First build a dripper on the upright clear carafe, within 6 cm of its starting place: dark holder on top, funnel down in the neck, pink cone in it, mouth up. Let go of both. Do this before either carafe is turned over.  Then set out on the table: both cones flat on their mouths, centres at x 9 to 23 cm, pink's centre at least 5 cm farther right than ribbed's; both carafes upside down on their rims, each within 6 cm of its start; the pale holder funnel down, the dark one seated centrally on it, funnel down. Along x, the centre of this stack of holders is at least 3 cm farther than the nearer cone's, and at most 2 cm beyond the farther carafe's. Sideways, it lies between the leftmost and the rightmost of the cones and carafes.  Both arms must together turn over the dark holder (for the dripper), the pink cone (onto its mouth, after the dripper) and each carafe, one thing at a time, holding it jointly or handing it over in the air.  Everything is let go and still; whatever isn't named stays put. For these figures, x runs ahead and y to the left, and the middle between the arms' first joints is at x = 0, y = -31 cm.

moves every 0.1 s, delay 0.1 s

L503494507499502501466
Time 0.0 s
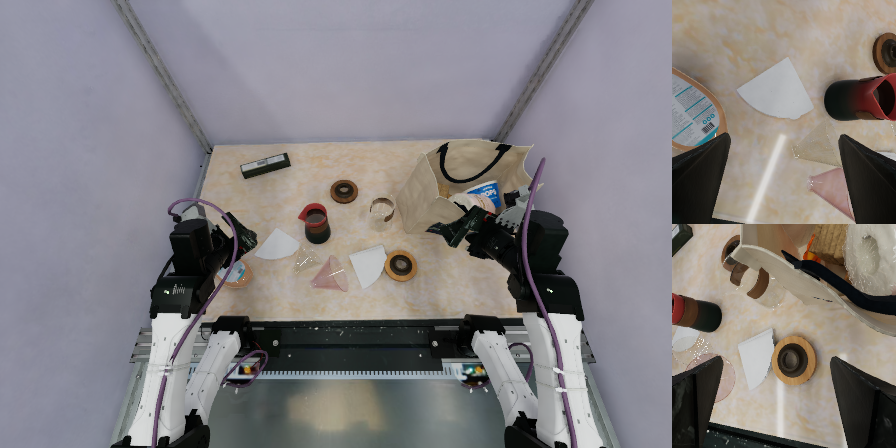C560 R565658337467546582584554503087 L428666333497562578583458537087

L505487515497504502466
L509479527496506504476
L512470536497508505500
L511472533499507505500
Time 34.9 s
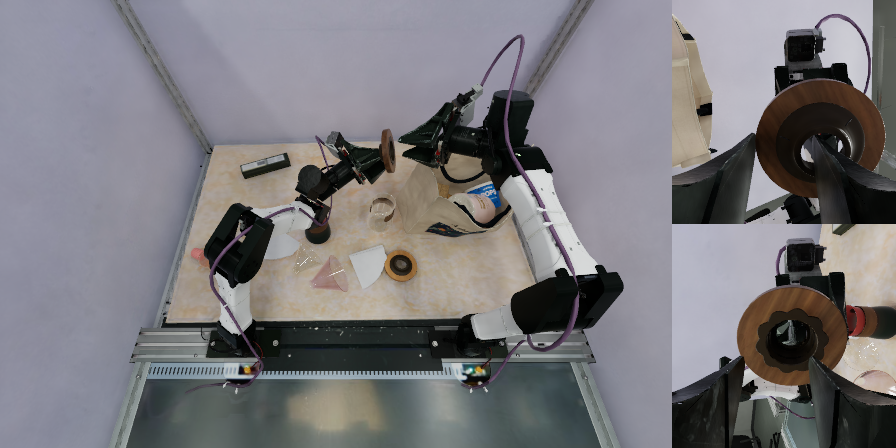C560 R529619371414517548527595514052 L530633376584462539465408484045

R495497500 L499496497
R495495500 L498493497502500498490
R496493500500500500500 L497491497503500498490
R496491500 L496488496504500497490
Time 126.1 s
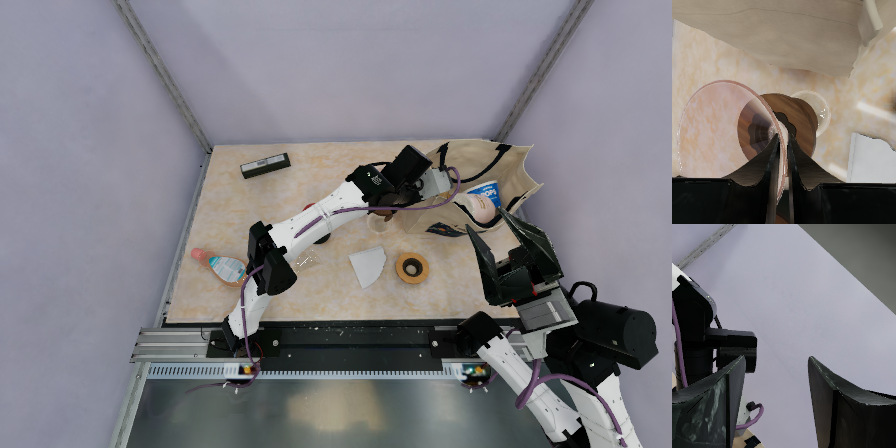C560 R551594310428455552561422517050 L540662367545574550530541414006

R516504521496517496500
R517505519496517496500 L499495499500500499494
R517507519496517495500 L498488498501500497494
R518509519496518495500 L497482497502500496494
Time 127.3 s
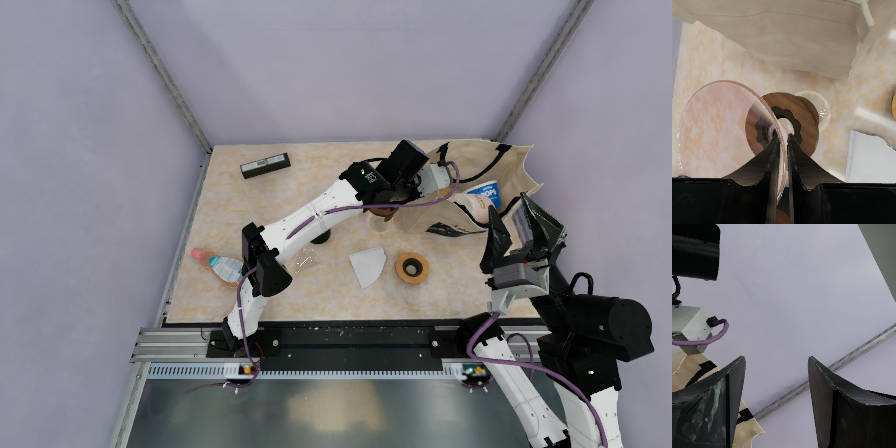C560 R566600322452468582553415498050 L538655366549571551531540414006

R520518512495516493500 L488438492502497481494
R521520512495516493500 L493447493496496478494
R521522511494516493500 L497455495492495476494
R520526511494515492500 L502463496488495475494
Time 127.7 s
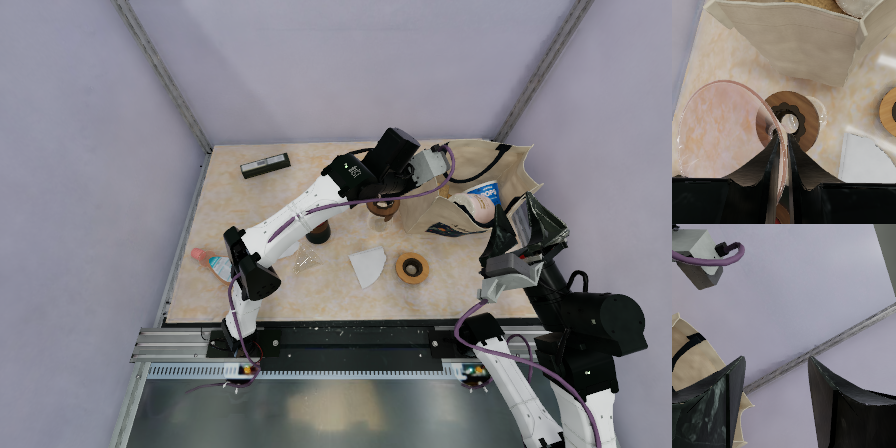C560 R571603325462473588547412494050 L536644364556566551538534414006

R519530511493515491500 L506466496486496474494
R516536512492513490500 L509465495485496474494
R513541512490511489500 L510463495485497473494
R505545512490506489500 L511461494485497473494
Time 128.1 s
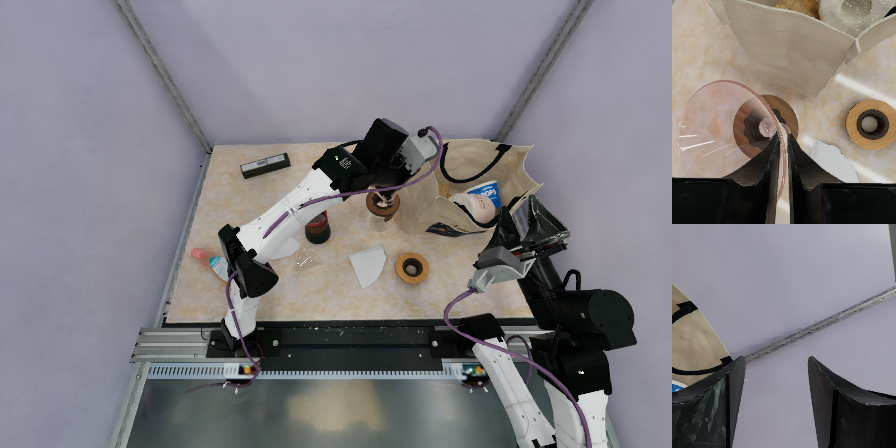C560 R576608327471480594540409492050 L536644364563565543548511413006

R498546512490502488500 L511463494484498474494
R490544510492498489500 L510463493484498475494
R484539508493494490500 L510462493483499475494
R479533505495492492500 L510461493483499475494
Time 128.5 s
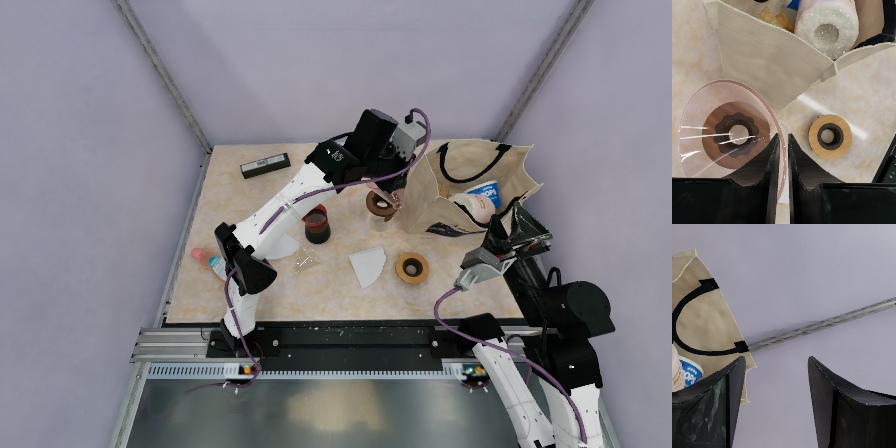C560 R574620330469490595531405500050 L538642363572560534552486416006

R483529504496494493500 L509461493483500476494
R485527503497495494500 L507460493482500477494
R485526503498495494500 L506460493482501477494
R483525502498494494500 L505460492481501478494
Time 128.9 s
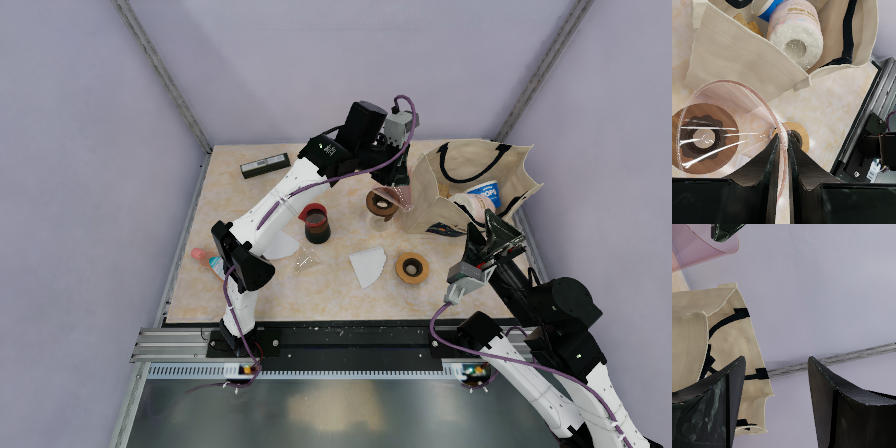C560 R565626330455496589524403508050 L539638362581553525550460423006

R477524501499491494500 L504463492481502479494
R473523500499489494500 L502463491480503480494
R472522501500490495500 L501463491480504481494
R472519503501490496500 L499465491480504482494
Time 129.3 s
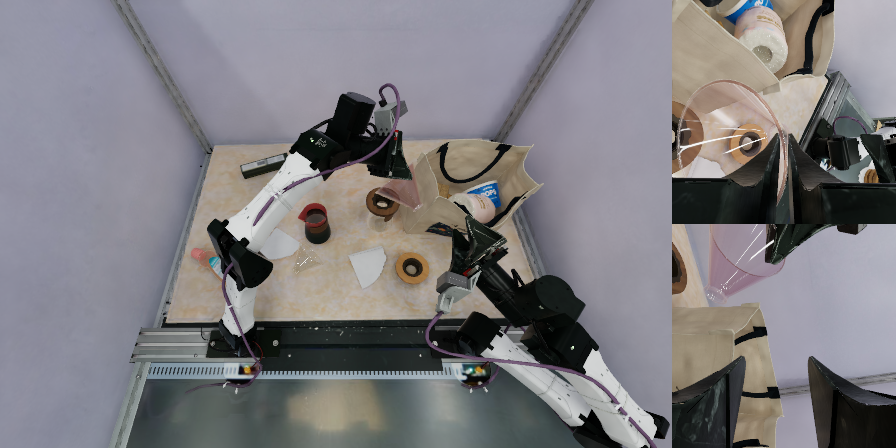C560 R557633329445501583517402513050 L539633360588545515544437436006

R473515505502491497500 L499468492482505484494
R477511507502493497500 L500473492486505486494
R479508509502493499500 L499483493487505488494
R482505511503494500500 L499492494488505489494
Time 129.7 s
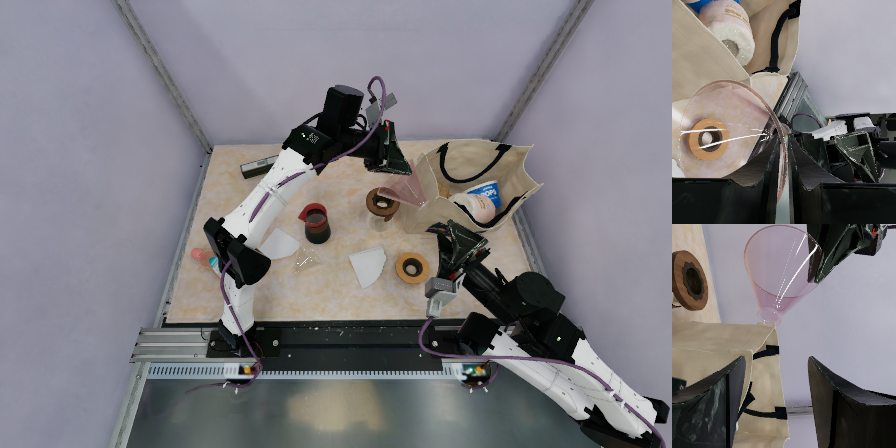C560 R550638329439505579511402515050 L538627359593536507535421450006

R485504511503495501500 L498499495488505490494
R486503508503494501500 L497499494493504492494
R488501505503494501500 L496489492499503492494
R491500504503496501500 L497483490504503492494
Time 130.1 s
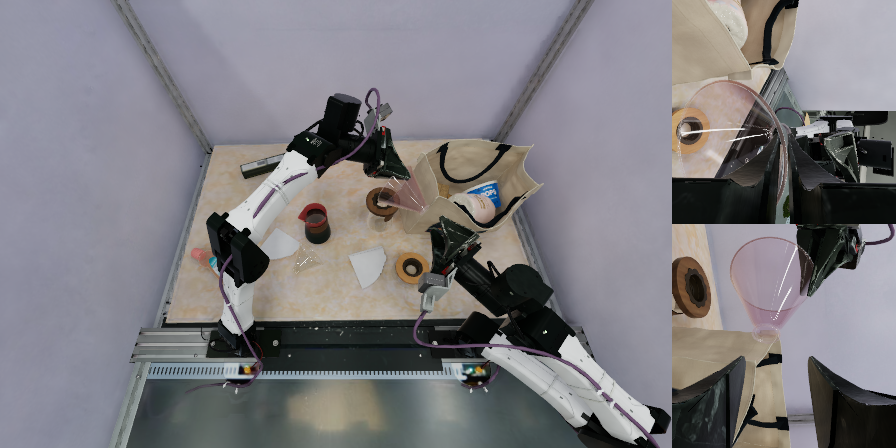C560 R548639333437506578510402515050 L538634359594534500531412463006

R493501504503497501500 L496481489505502492494
R493503505502497501500 L495481489506502492494
R494504505502497501500 L495480490506502493494
R495504504 L495478491506502493494
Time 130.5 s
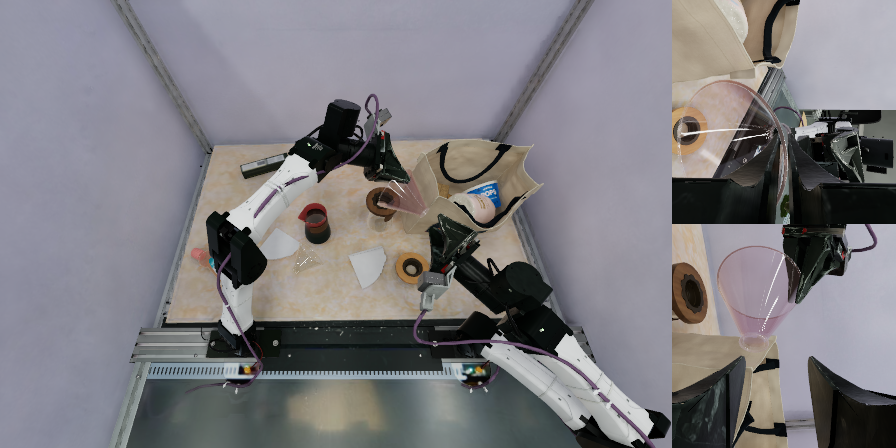C560 R547638333436504577510402514050 L539636359595532498530411465006

R495504502 L495477492507502494494
R495504501 L495478492506502494494
R496504502 L495479491506502495494
R496504502 L495479492506501495494
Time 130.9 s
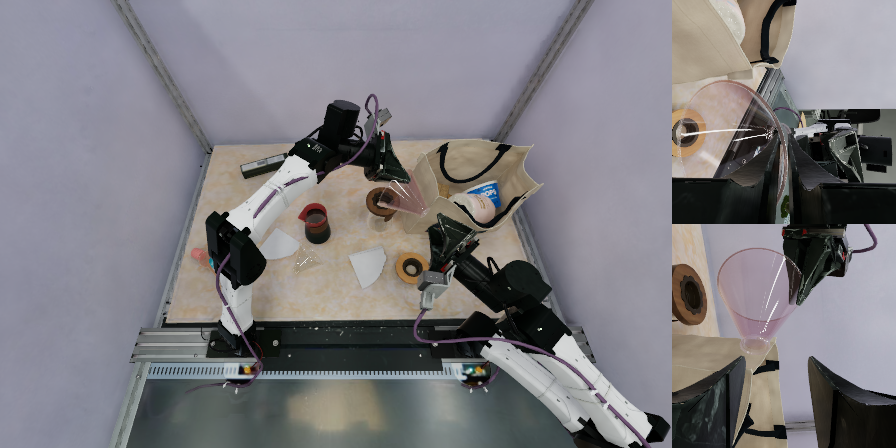C560 R546638334435504576510402514050 L539636359595531498528411464006

R497504502 L494480492506501495494
R496505502 L494480492506501495494
R496505502 L494480492505501495494
R497505502 L494479492505501495494
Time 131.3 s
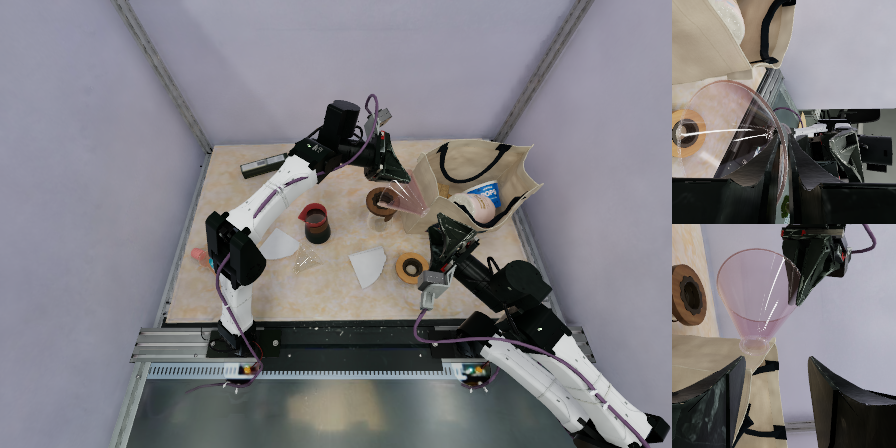C560 R546638334435504576510401514050 L539636359595531498528411464006

R496505502 L495479492505501495494
R496505502 L494479492506501495494
R497505502 L494479492506501495494
R497505502 L494479492506501495494
R497505502 L494479492506501496494
R497505502 L494480492505501496494
R497505502 L494480492505501496494
R497504502 L494480491505501496494
R498501501 L494480491505501496494
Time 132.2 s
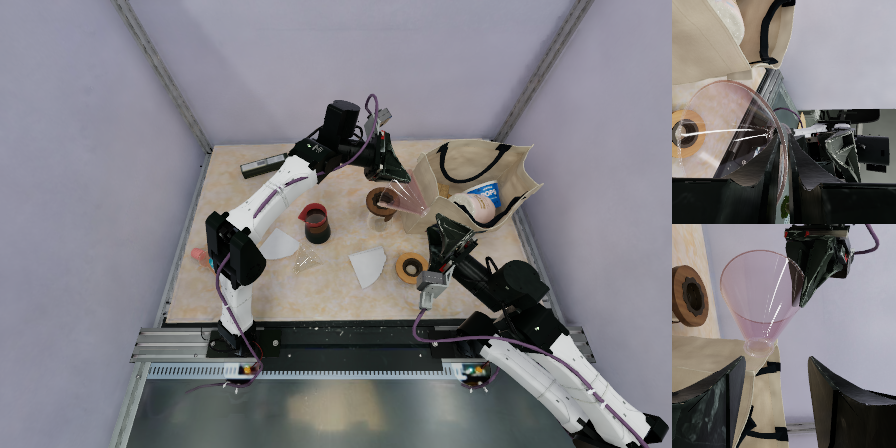C560 R546639334435504576510401514050 L539636359595531498528411464006

R499498500 L494479491505501496494
L494479492505501496494
L494480492505501496494
L494480491505501496494
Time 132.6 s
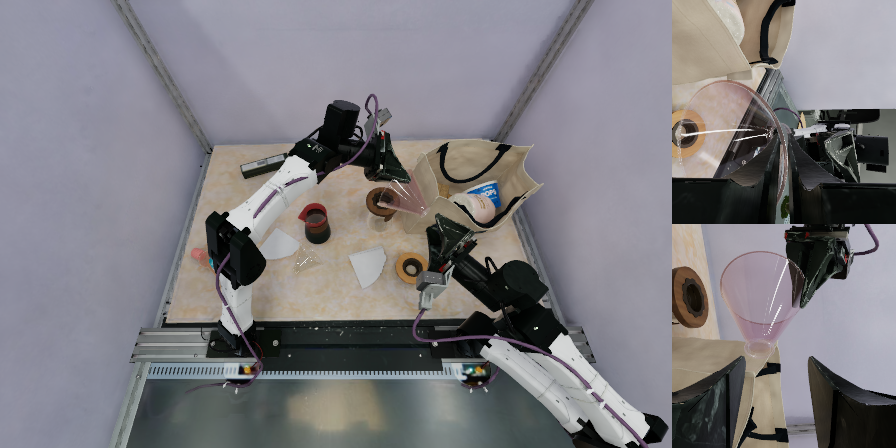C560 R546639334434504575510401514050 L539636359595531498528411464006

L494480491505501496494
L494480492505501496494
L494480492505501496494
L494480491505501496494
L494480491505501496494
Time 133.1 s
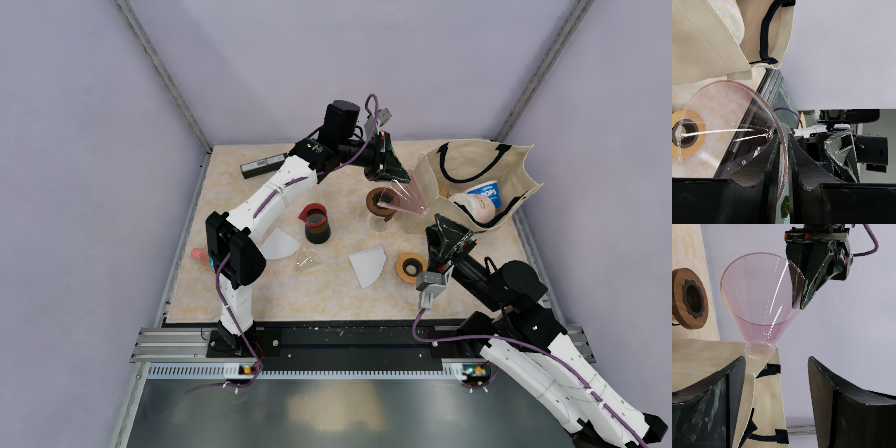C560 R545639334434503575510401513050 L539636359595531498528411464006

L494480491505501496494
R500502502 L495482493505501496494
R501503504 L496485494504501497494
R501505506 L497489495503501497494
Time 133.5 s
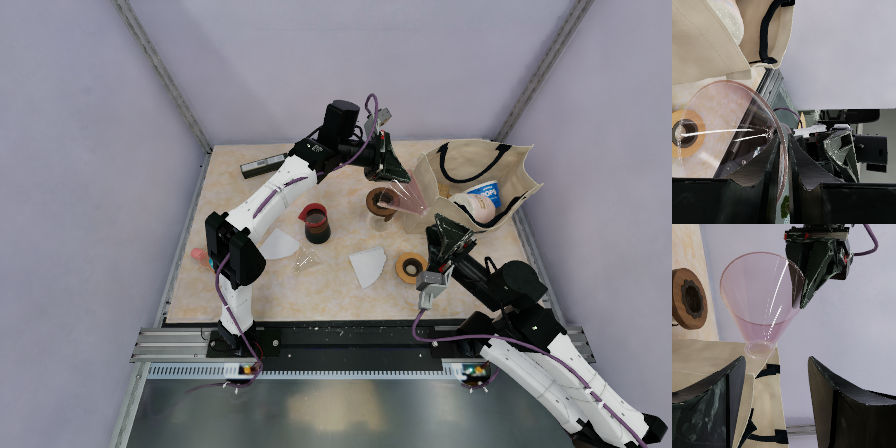C560 R545639334434503575511401513050 L539635358595530498528411464006

R500505506 L499494498502501498494
R498505505 L500497499501501499494
R496505505 L501500500500500499494
R497505505 L502502501500500500494
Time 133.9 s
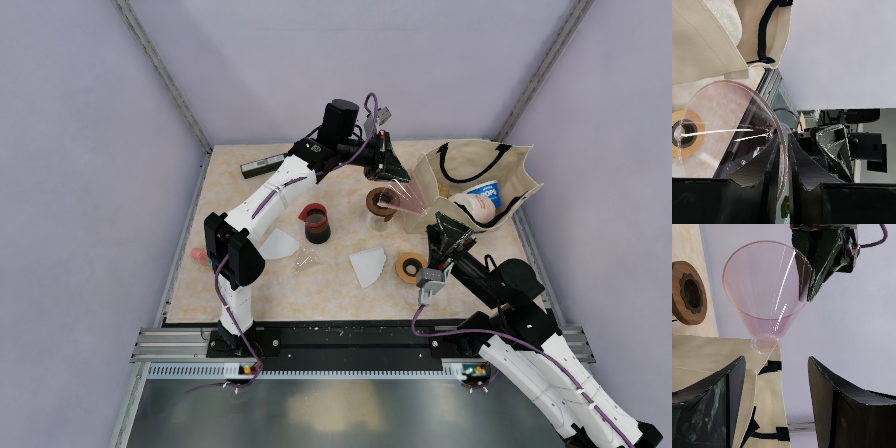C560 R547641336435503576511401513050 L539635358595530498527411463006

R497503504 L502503501
R498504505 L502503502
R498504506 L502503502
R499506507499499499500 L502503501
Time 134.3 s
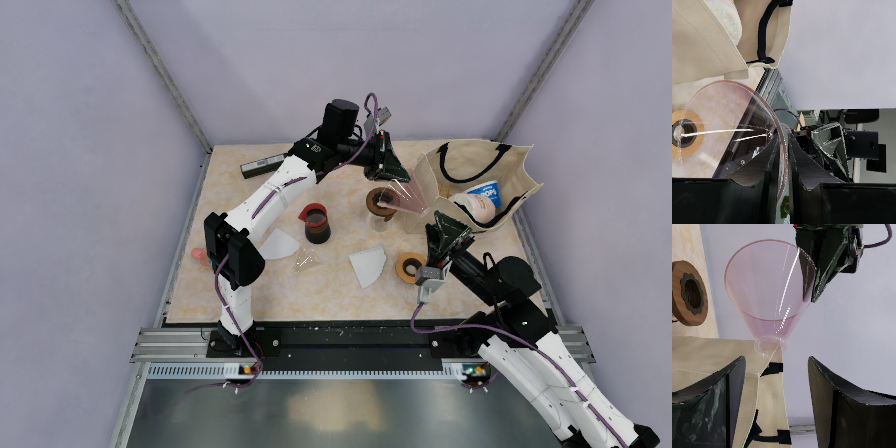C560 R546642338435503576510401512050 L539635358595530498528411464006

R499507508 L502503502
R498506507 L502503501
R497506507 L502503501
R497504504 L502503501
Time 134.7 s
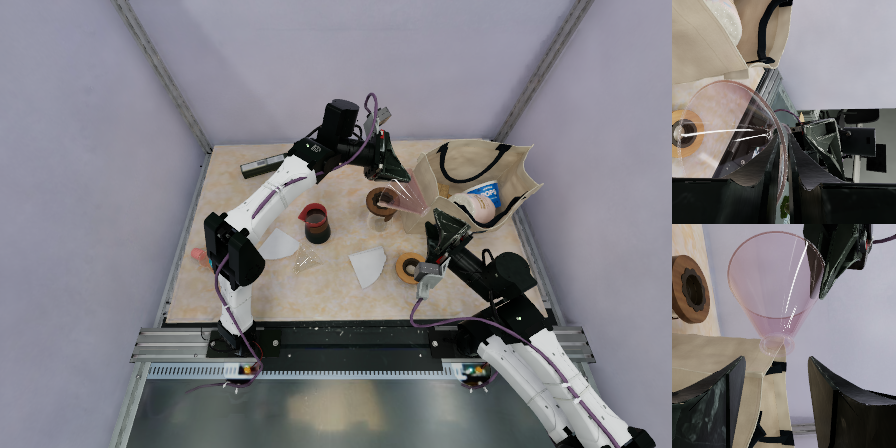C560 R547644340435504576510401513050 L539635358595530498528411464006

R496502505 L502503502
R496500506 L502503502
R496500508 L502502501
R496501508 L502503501
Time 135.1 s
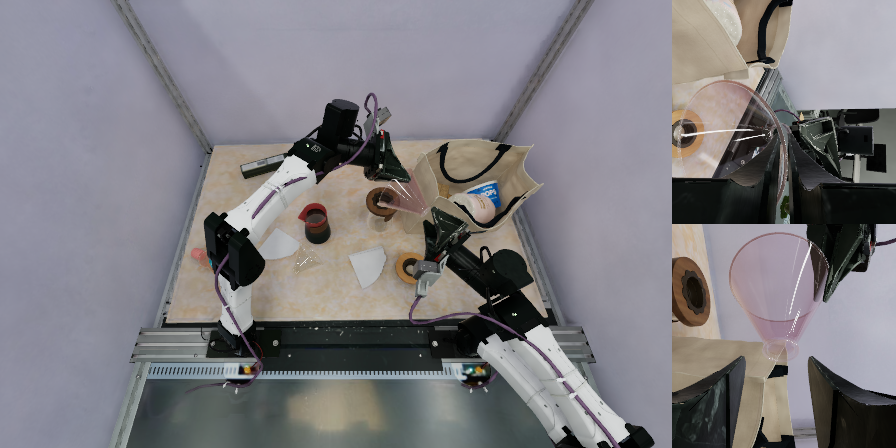C560 R546645342435504576510401513050 L539635358595530498528411464006

R496501508 L502503502
R497500508 L502503502
R496500509 L502502501
R497500508 L502503501
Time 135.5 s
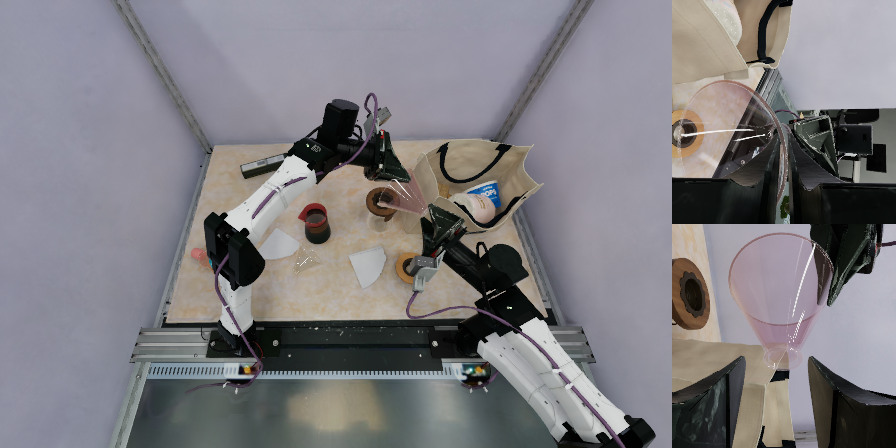C560 R545645345435504575509401514050 L539635358595530498528411464006

R497499505 L502503502
R499498502 L502503501
R500498501 L502503502
L502503502
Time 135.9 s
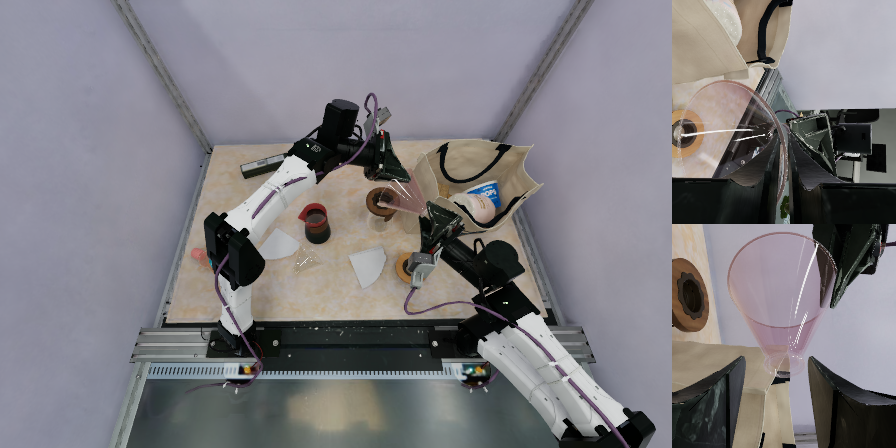C560 R544645346434504575509401514050 L539635358595530498528411464006

L502503501
L502502501
L502502502
L502503501
L502503502
L502503501
L502503502
L502503501
L502503501
L502503501
L502503502
L502502501
L502503502
L502503502
L502503501
L502503501
L502503502
L502503502
L502503501
L502502501
L502503502
R500500500500500500460 L502503501
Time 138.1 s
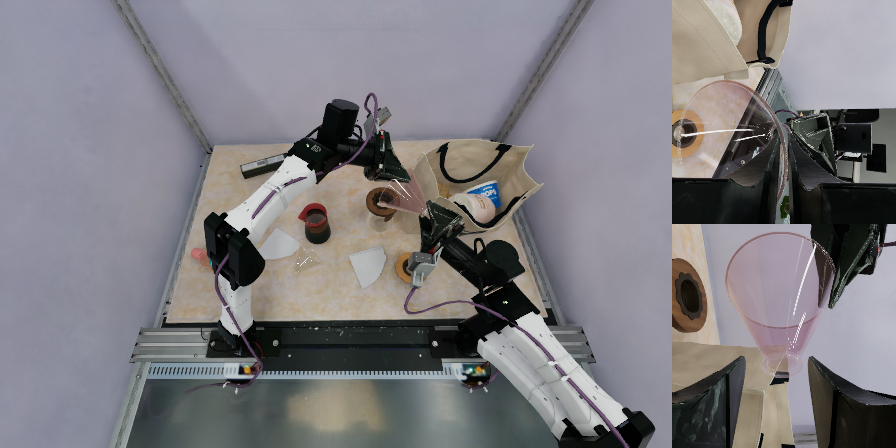C560 R544645346434504575509401513050 L539635358595530498528411464006

R500500500500500500460 L502503502
R500500500500500500461 L502502501
R499502499499500500470 L502501502
R499502499499500500470 L502501502
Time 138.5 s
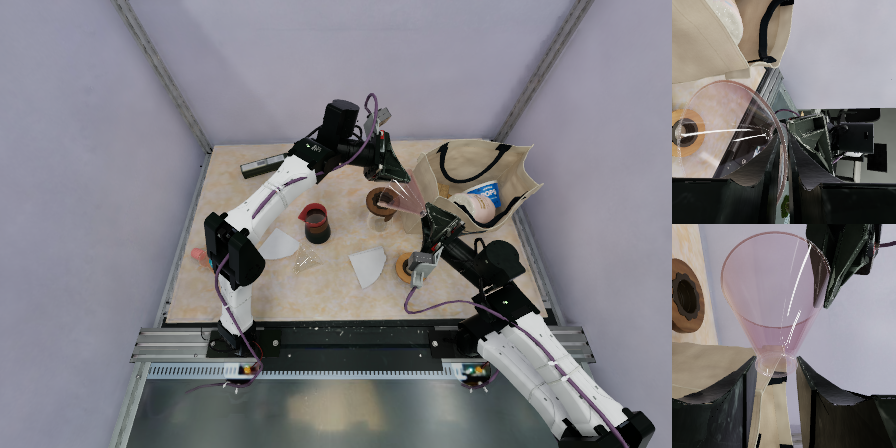C560 R544644347434503575510401512031 L539635358595531498528411463006

R499502499499500500470 L502501502
R499502499 L502501502
R499502499 L502501502
R499502499 L502501502
R499502499 L502501502
R499502499 L502500501
R499502499 L502500501
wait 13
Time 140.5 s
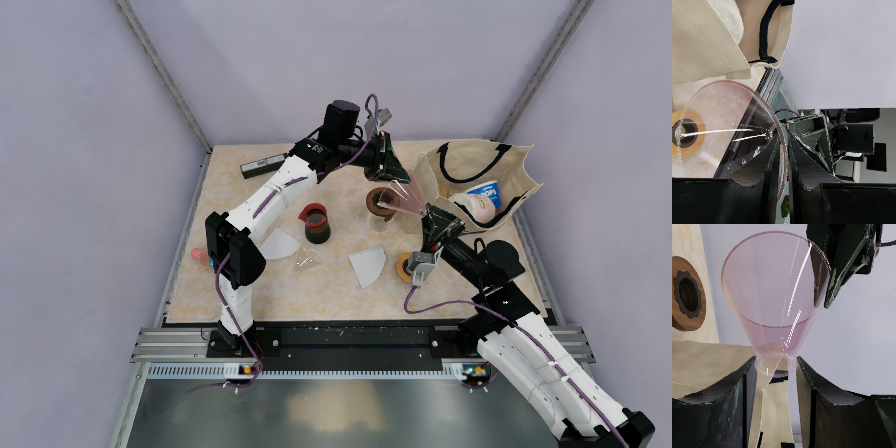C560 R545645347435504576510401513031 L539636358595530498528411464006

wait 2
L500499501500500500524
L500499501500500500524
L500500501500500500522
R500498500 L498504499
R500496500 L498505498498500503500
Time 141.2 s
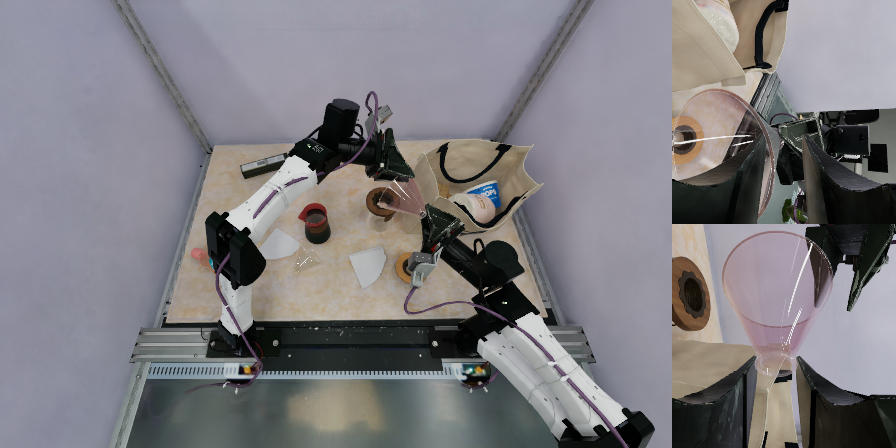C560 R545646347435504576510402514030 L540634359596528499525411462029

R500496500 L498506498498500503500
R499496500 L498506498498500503500
R500496500 L497506498498500503500
R500496500 L497506498498500503500
R500496500 L494504501498500503500
R500496500 L490502503498501503500
R500496500 L484498507498501503500
R500496500 L478495511498501503500
R500496500 L470491512497501503500
R500496500 L466491510496503504500
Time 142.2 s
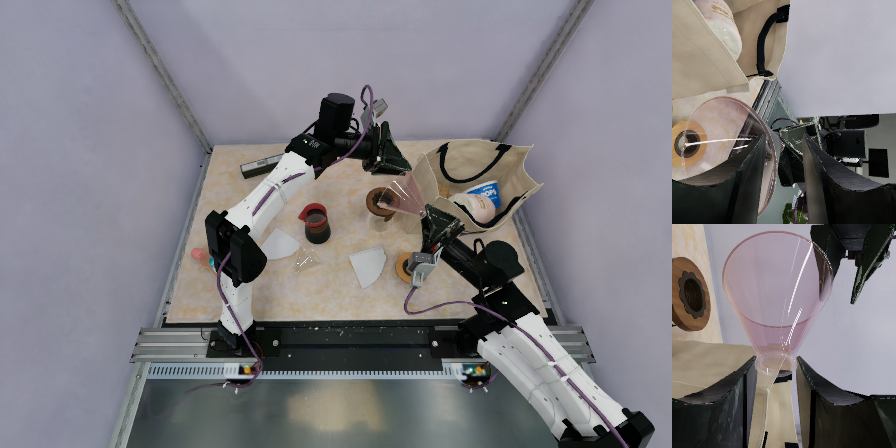C560 R545646346435505576510402514030 L537631364596527502525411462029

R497499499497499499490 L464489503491501503500
R494501497494498498490 L463488496486498501500
R492506493489498495490 L464489485480495499500
R491504490486498494490 L465482476477493496500
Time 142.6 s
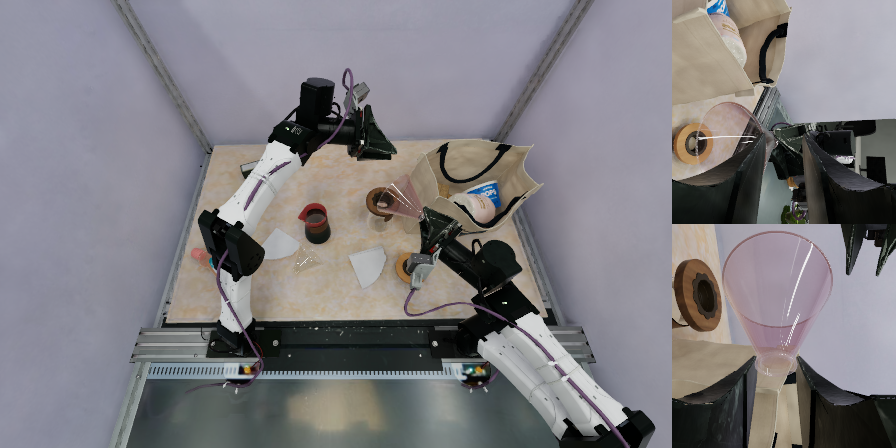C560 R543650346433510574508402520030 L528627370597526506526410466029

R494502487484499491490 L465469469479492491500
R499504487482501489490 L465460468482491488500
R506512485481502486490 L465463468482491487500
R511517484480503484490 L466469470481491487500
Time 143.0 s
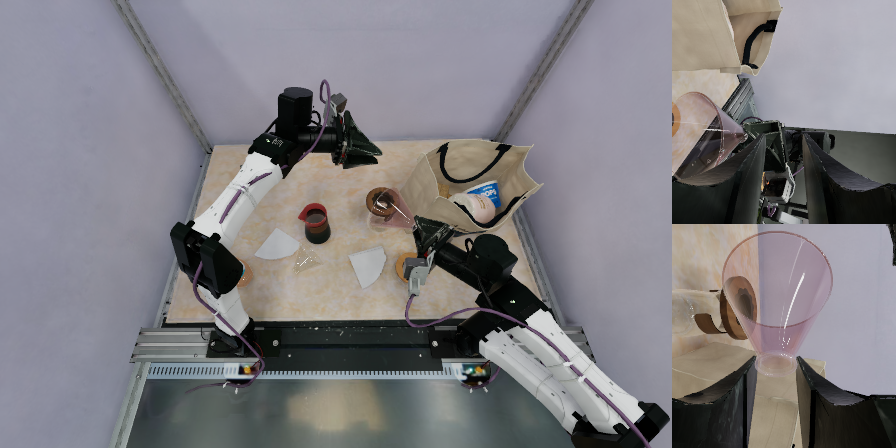C560 R539654341431527567498407537030 L519622364597520512522403487029

R516520482480504482490 L471479474482493489500
R519519481481503481490 L475486478483494491500
R523518481482503480490 L484491486488497494500
R527517482482504480490 L490496491491499497500
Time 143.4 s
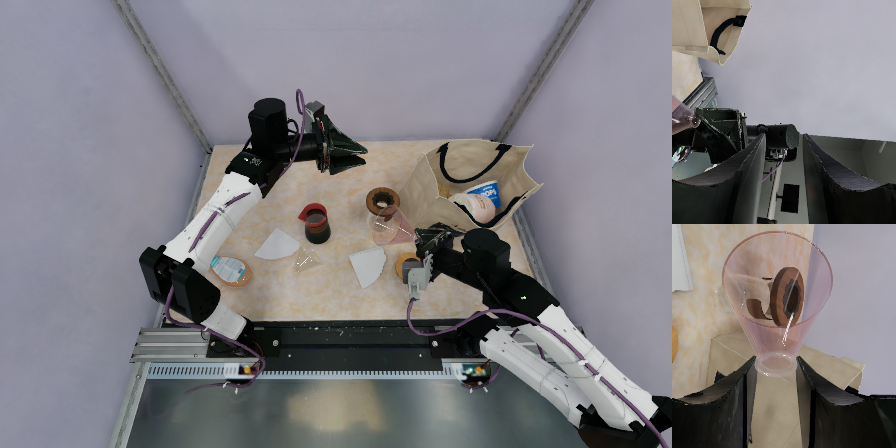C560 R542662335437551558484418555030 L512615358598510518510401502029

R530516482483503480490 L494499494494500500500
R533515483483503479490 L495504494495500502500
R536514483483503479490 L495506493495500502500
R537513483483503480490 L495506493495501503500
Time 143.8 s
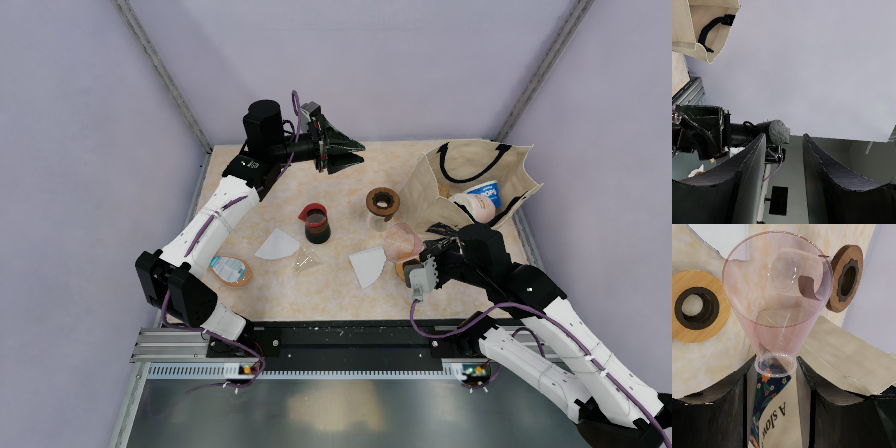C560 R550670329450572548473435571030 L511613357598507519506400504029

R537511483482502480490 L495506493496501503500
R537510483482502481490 L495506493496501503500
R536508484482501481490 L495506493496501503500
R536508485482500481490 L495506493496501503500
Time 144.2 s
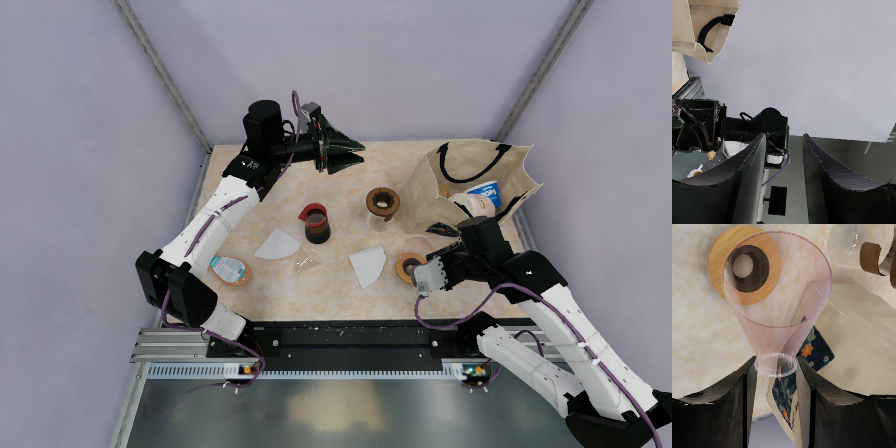C560 R560676324467588534469455584030 L511613357598507519506400505029

R538507487482499480490 L495506493496501503500
R540506491482498480490 L495506493496501503500
R541507493481497480490 L495506493496501503500
R541508494480497481490 L496506493496501503500
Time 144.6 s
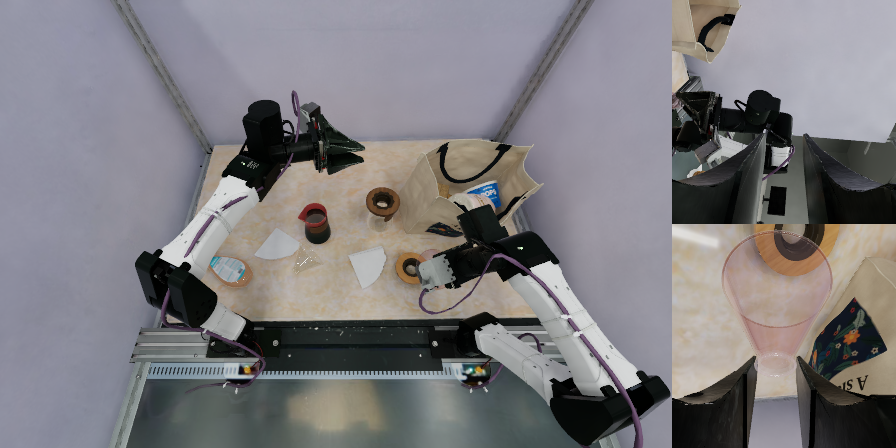C560 R571681321483597517467479592030 L511613357598507519507400505029

R535512493483495484490 L497506494497501502500
R529513493486494487490 L499506497
R521510493490494491490 L500507499
R515513492492495493490 L500506500
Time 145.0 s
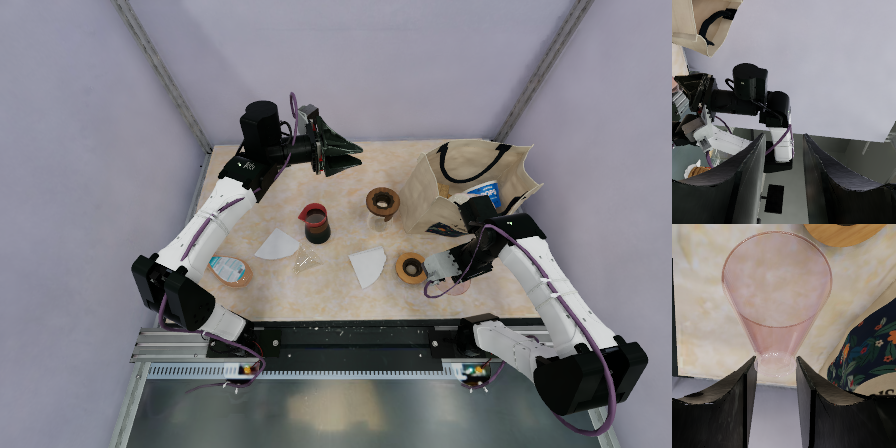C560 R580686322496600502466497594030 L510613356598508518507401507029

R510515491494495495490 L500506500
R508515492495496496490 L500506500
R506512495497496497490 L500506500
R506508498498497497490 L500505500
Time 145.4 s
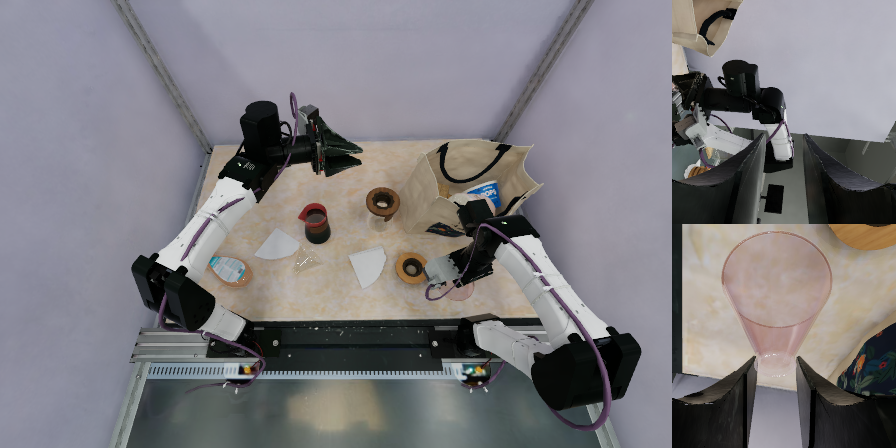C560 R582690320499600497464503593030 L510614356598509518507401507029

R505508498498497497490 L500505500
R505508497498497497490 L500505500
R505509496498497498490 L500504500
R505507495497497498490 L500504500
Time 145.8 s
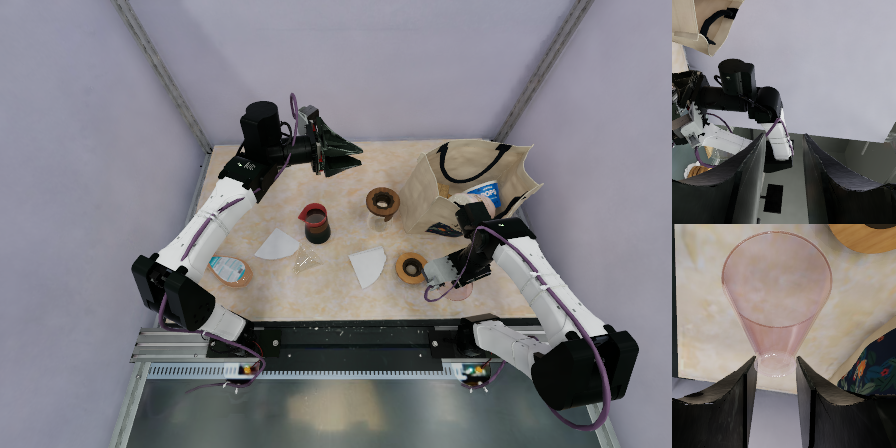C560 R582693320500600497464502593030 L510614356598509518508401508029

R505504496498497498490 L500503500
R505501496498497498490 L500503500
R505501496497498498490 L500503500
R505500495497498498490 L500503500
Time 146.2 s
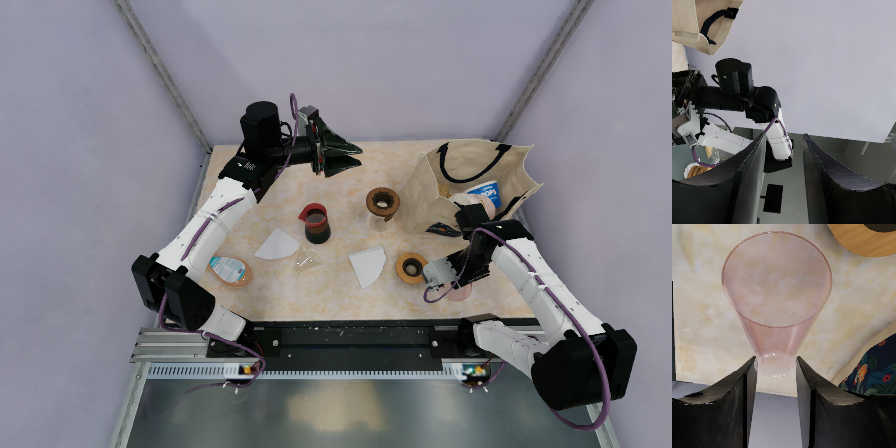C560 R582694320500600498463502593030 L510614356598509518508401508029

R505500494497498498490 L501503500
R505500494497498498490 L501503500
R505500494497498498490 L501502500
R505500494497498498490 L501502500
